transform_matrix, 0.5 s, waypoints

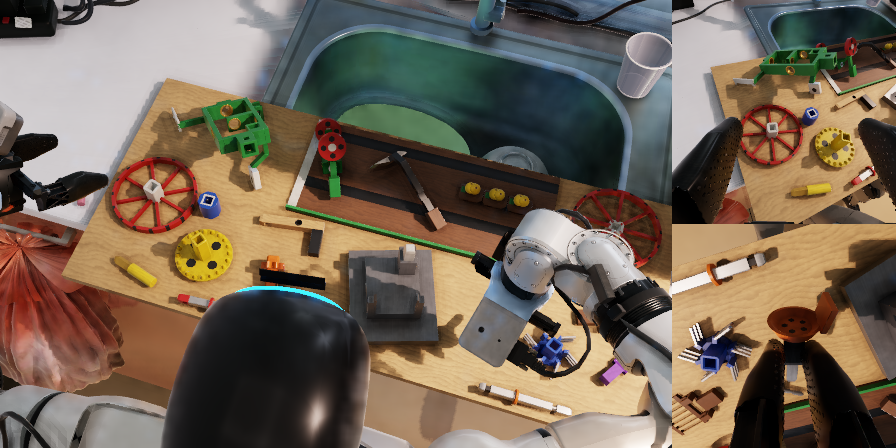R 229 -178 83, -8 7 -99, 40 92 3, 12. L 290 301 198, 70 -53 -48, -52 -84 15, 78. Camera -90 -50 860, 47 8 -88, 16 -99 0
right matrix: -0.912 0.401 -0.081 0.229 0.396 0.915 0.073 -0.178 0.104 0.034 -0.994 0.083; gripper: 0.012
left matrix: 0.484 -0.525 0.700 0.290 -0.146 -0.837 -0.527 0.301 0.863 0.153 -0.482 0.198; gripper: 0.078

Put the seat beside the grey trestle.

right matrix: -0.997 -0.062 -0.041 0.223 -0.068 0.983 0.173 -0.060 0.030 0.175 -0.984 0.148; gripper: 0.000
left matrix: 0.484 -0.524 0.700 0.290 -0.145 -0.837 -0.527 0.301 0.863 0.154 -0.482 0.198
